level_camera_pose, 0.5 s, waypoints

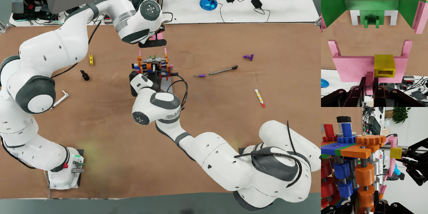R -14 837 568, 16 38 91, -3 -92 39, 30. L -52 802 748, -6 87 49, -99 0 -12, 13. Camera 1172, 0 92 39, 100 0 0
R496709392516538591497408539030 L487700437494587549401500488013

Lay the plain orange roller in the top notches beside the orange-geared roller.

R497710392516537591497408538000 L487701437494587549401500488000
